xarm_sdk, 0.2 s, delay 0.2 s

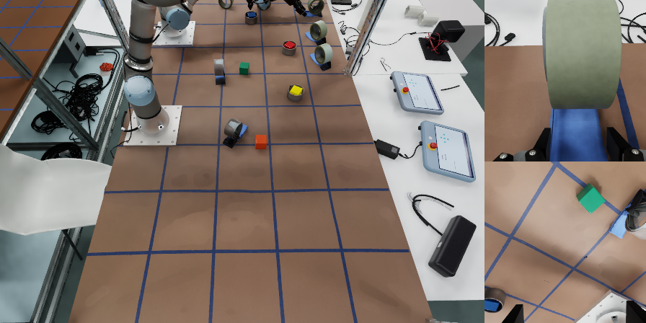R 499 68 335, -29 31 -90, -80 -60 5, 88. L 843 543 37, 75 1 -66, 1 -100 -1, 54. Camera 430 -1154 989, -1 50 -86, 100 0 -1
right.set_servo_cartesian([498.6, 68.1, 335.3, 176.7, 25.1, -54.5])
right.set_gripper_position(849)
left.set_servo_cartesian([843.3, 542.9, 36.7, -179.5, -48.4, 0.1])
left.set_gripper_position(518)

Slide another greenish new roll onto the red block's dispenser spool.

right.set_servo_cartesian([498.6, 68.1, 335.6, 176.7, 25.1, -54.5])
right.set_gripper_position(850)
left.set_servo_cartesian([841.9, 541.9, 21.4, -179.9, -48.6, 0.4])
left.set_gripper_position(130)
